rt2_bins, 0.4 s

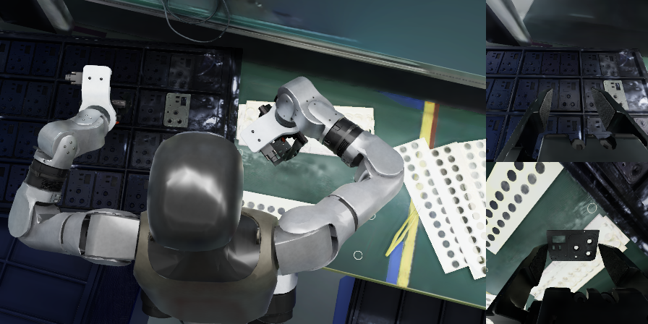R 238 -103 56, -15 19 -97, 80 60 0, 74. L 314 215 99, 71 -3 -70, -4 -100 0, 57. Camera -133 -55 1151, 29 1 -96, 4 -100 0

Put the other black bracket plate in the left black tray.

0 163 196 127 126 128 41 59 128 128 128 128 128 128 79
